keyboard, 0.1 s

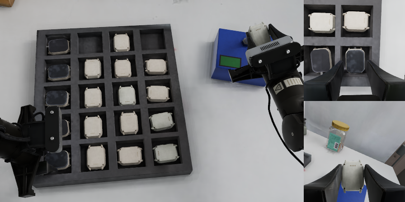R 238 555 400, -15 21 97, 91 -34 22, 37. L -168 670 180, 32 95 4, 12 0 -99, 41. Camera 724, 4 91 41, 100 -5 0

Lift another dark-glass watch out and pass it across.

R> x11 L> f2 x1
